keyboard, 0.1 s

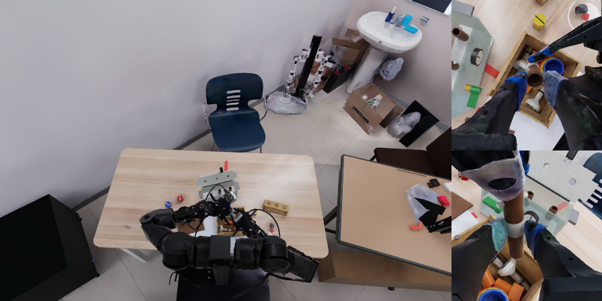R 39 1155 404, -62 24 75, 69 -29 67, 16. L 26 1112 400, 55 77 31, 52 -3 -86, 16. Camera 1321, 0 84 54, 100 -1 0

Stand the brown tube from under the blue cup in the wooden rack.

R> x16 L> z24
